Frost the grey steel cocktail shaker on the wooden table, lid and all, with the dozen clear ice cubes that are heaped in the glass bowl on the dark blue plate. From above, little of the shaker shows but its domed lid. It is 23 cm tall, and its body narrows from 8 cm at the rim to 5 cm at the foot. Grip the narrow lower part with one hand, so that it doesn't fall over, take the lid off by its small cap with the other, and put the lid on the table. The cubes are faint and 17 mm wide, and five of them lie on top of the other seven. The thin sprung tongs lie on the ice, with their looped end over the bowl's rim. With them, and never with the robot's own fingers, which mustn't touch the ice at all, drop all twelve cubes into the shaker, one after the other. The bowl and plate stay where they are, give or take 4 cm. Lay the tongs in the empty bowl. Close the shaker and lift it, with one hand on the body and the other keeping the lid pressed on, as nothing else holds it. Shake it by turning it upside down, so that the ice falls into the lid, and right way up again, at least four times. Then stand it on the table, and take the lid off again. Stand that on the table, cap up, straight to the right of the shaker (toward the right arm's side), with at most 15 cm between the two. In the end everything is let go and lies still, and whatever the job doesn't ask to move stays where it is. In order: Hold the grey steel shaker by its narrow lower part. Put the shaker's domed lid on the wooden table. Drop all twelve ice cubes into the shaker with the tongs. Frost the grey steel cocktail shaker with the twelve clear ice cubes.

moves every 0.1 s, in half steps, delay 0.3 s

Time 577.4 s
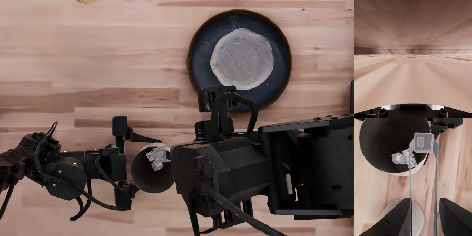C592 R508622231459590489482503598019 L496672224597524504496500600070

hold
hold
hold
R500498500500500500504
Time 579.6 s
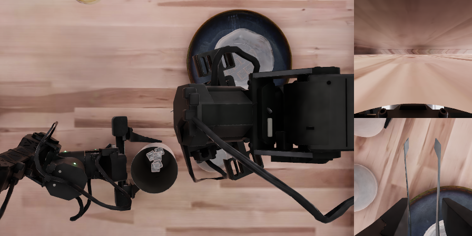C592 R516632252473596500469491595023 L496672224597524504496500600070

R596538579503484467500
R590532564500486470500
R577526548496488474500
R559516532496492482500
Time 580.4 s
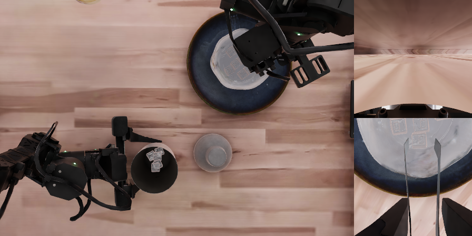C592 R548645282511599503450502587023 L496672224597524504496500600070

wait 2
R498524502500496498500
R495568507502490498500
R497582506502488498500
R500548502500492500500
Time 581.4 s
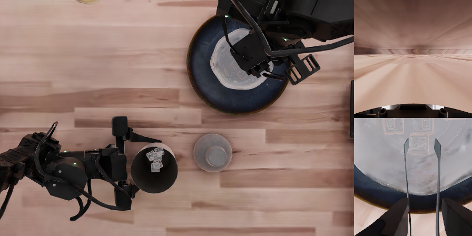C592 R548657283512599505444502583023 L496672224597524504496500600070

R500500500500500500494
R500500500500500500494
hold
hold
hold
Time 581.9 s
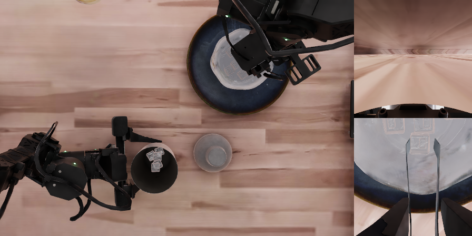C592 R548657283512599505444502583020 L496672224597524504496500600070

hold
R500488500
R502476500498500502500
R502470502
R500470502497500505500
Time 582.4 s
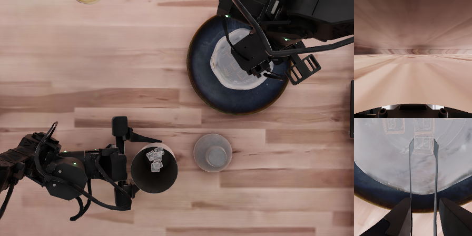C592 R548657283512599505444503583019 L496672224597524504496500600070

R500470502
R502470500499500504500
R504470501497500506500
R504470501495500507500
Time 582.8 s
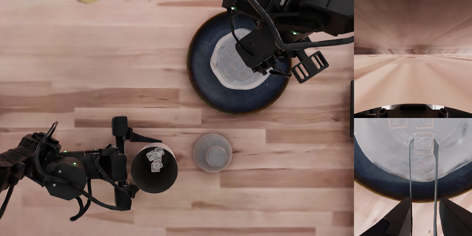C592 R549652283511599503444503583019 L496672224597524504496500600070

R503470504493500509500
R503470504495500509500
R503470504495500509500
R503472504495500507500
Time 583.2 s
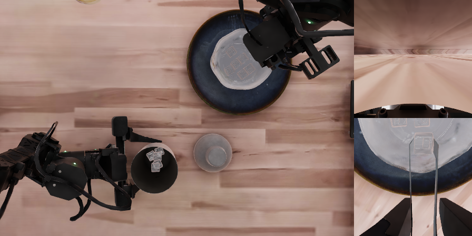C592 R549645283506600500444503583019 L496672224597524504496500600070

R502482502
R502494500
hold
hold
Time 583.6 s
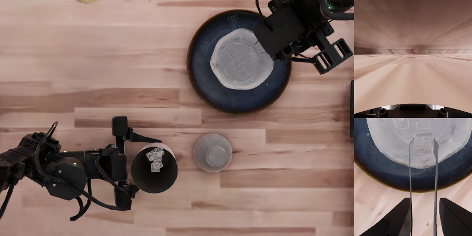C592 R550640284501600496444504583019 L496672224597524504496500600070

hold
R483496494499500504500
R440482472496498515500
R384466438491494525500
R346452394486488532500
R339442357479484535500
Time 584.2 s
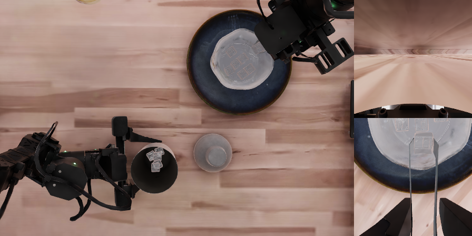C592 R549639284500600496444503583019 L496672224597524504496500600070

R353438329472482534500
R382440321470482529500
R417450342473484520500
R455468397481490511500
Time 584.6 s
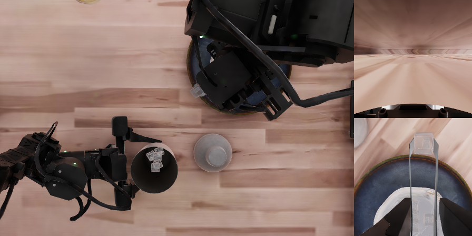C592 R518630260478596484437499577019 L496672224597524504496500600070

R484488458492496503500
R497498492
hold
hold
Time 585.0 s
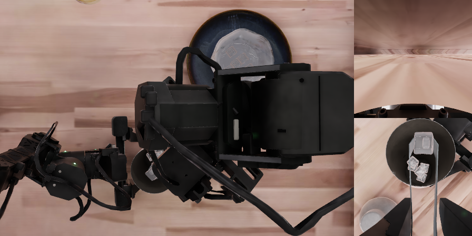C592 R504622233469589467430502572019 L496672224597524504496500600070

hold
hold
R500500502500500500504
hold
hold
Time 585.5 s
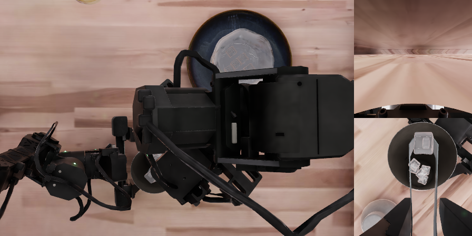C592 R504622233469589467430503572019 L496672224597524504496500600070

hold
hold
hold
hold
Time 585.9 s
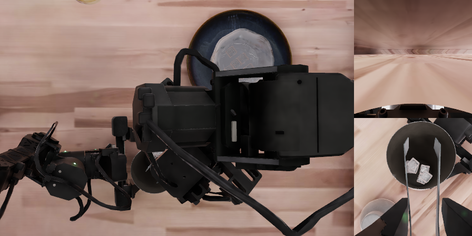C592 R504622233469589467430503572023 L496672224597524504496500600070

hold
hold
R501502504500504498500
R504508514499512494500
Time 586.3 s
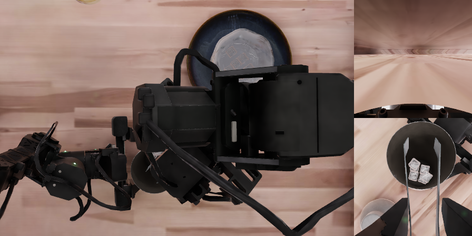C592 R504622233469589467430503572023 L496672224597524504496500600070

R510516531496524488500
R517524546496536482500
R524530559495546477500
R532536568494556473500
R539538573492564471500
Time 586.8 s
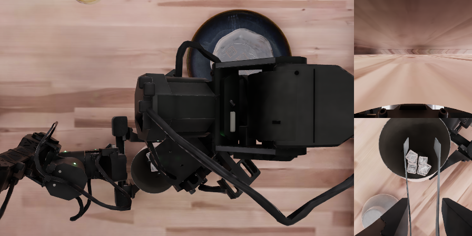C592 R505624237471591469439507579023 L496672224597524504496500600070

R545540574494568471500
R553542575494570469500
R557540573494572469500
R560538568494574469500
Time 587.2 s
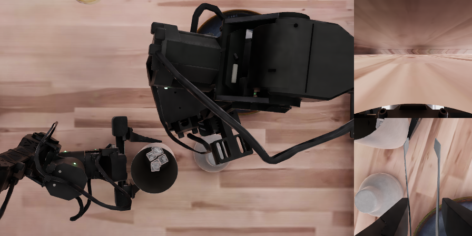C592 R512631251478594476477519595023 L496672224597524504496500600070

R563536562496572470500
R562532554496566472500
R559530546497560476500
R554526537499554478500
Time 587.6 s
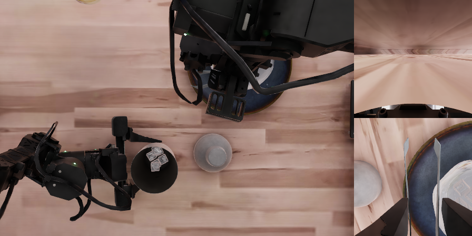C592 R523638265489598482530521593023 L496672224597524504496500600070

R544520528499544482500
R533514520500532488500
R520508513501518494500
R509502505500508498500
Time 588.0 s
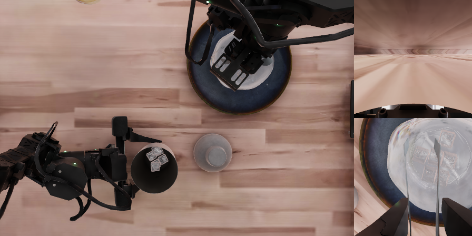C592 R535644274498599484567513573023 L496672224597524504496500600070

hold
hold
hold
hold
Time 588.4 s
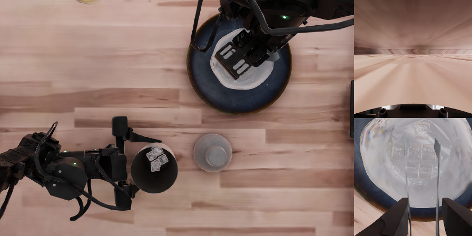C592 R538645276501599484576510565023 L496672224597524504496500600070

R496524501
R494570501
R494582501
R498548498
R498510500
hold
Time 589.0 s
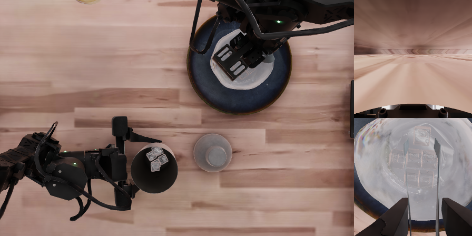C592 R538651276501599484576510565023 L496672224597524504496500600070

hold
hold
hold
R500500500500500500494
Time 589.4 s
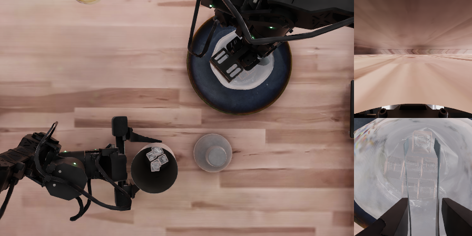C592 R538657276501599484576510565023 L496672224597524504496500600070

R500500500500500500494
hold
hold
hold
hold
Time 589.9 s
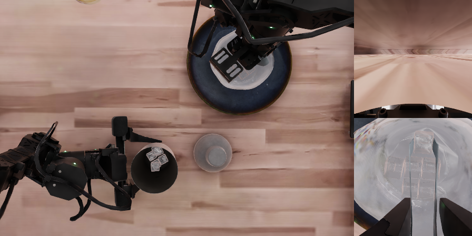C592 R538657276501599484576510565019 L496672224597524504496500600070

R502488498502500502500
R502476498505500503500
R504470497505500505500
R504470499505500505500
R504470497505500505500
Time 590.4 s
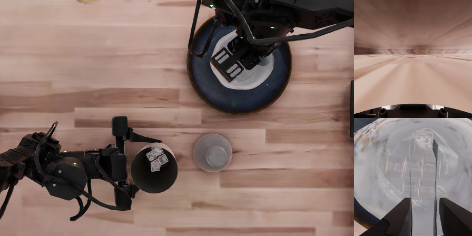C592 R537655276500599484576510565019 L496672224597524504496500600070

R506472497510500511500
R509474495514500516500
R509480495512502514500
R507480495512502514500
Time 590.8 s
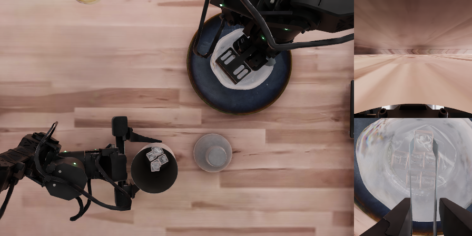C592 R538649275496599488575511565019 L496672224597524504496500600070

R511478492514502516500
R509480495514502514500
R506490499507500507500
hold
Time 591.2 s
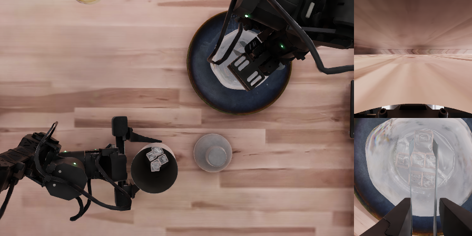C592 R540645274485599497574514566019 L496672224597524504496500600070

hold
hold
hold
R487494492502492502500
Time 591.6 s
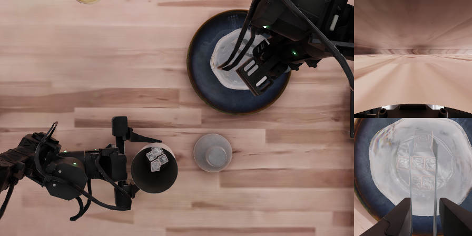C592 R541643274480598502574514566019 L496672224597524504496500600070

R453476470507470507500
R414454437514442514500
R387436401519418520500
R380426367521406523500
R391424344522406525500
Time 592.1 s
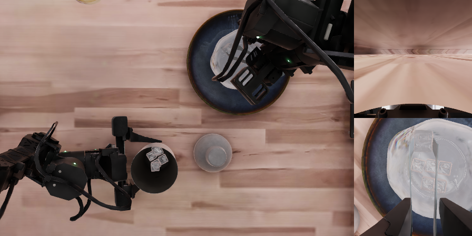C592 R535640270476597502564514576019 L496672224597524504496500600070

R415432340520414525500
R444446362515430522500
R469466411510456515500
R489486463505482505500
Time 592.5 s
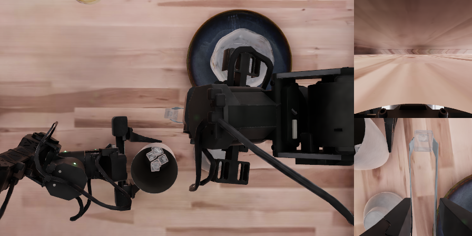C592 R514628247463593496512509599019 L496672224597524504496500600070

R497498492
hold
hold
hold
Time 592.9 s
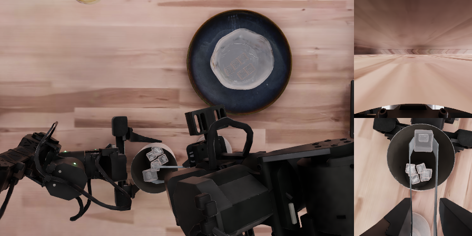C592 R507621227456589488476501597019 L496672224597524504496500600070

R500500502500500500504
hold
R500498502
hold
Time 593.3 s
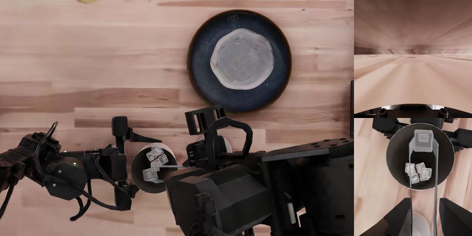C592 R507621227456589488477501597019 L496672224597524504496500600070

hold
hold
hold
hold
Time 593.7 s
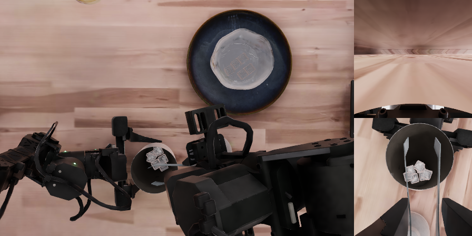C592 R507621227456589488477501597023 L496672224597524504496500600070

R501502506
R503508520504496497500
R508520541509494495500
R515528561515490490500
R523536578518488485500
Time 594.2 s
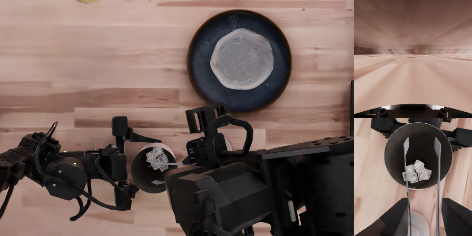C592 R507621228457589489477501597023 L496672224597524504496500600070

R533540588518484483500
R542544597518482481500
R550546600517480479500
R558546599515480478500
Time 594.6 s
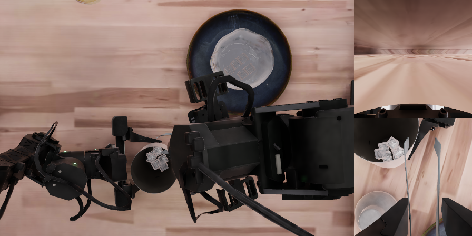C592 R510626241464593494470494595023 L496672224597524504496500600070

R566546594511478476500
R571542585507478477500
R575540576505478477500
R574536564501478480500
